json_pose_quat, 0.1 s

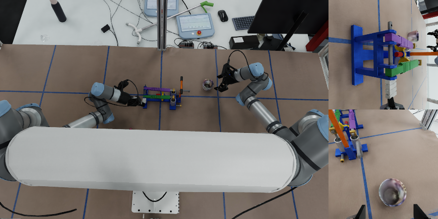R 645 -374 107, 17 55 -82, 96 -27 1, 87. L 484 99 102, -3 -81 -58, -2 -58 82, 0. Camera -153 -25 1505, 40 -1 -92, 2 -100 1
{"right": {"position": [0.645, -0.374, 0.107], "rotation": [0.176, -0.760, -0.577, -0.242], "gripper": 0.087}, "left": {"position": [0.484, 0.099, 0.102], "rotation": [0.459, 0.888, -0.016, -0.011], "gripper": 0.000}}

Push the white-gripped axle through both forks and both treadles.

{"right": {"position": [0.649, -0.410, 0.085], "rotation": [0.193, -0.760, -0.564, -0.259], "gripper": 0.088}}
